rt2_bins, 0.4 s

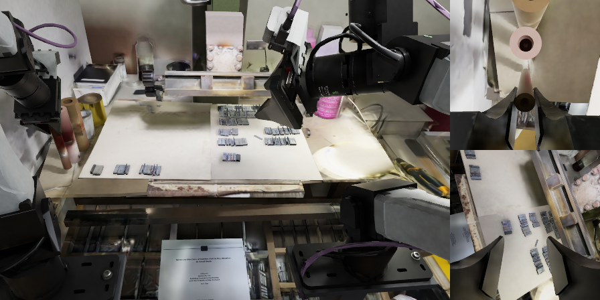R 206 -102 291, 53 76 -38, 82 -34 46, 56. L 353 320 141, 62 3 -78, 4 -100 0, 19. Camera -252 25 544, 78 -11 -61, -10 -99 5

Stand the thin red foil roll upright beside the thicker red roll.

0 128 128 128 128 128 129 90 137 131 118 128 129 128 255
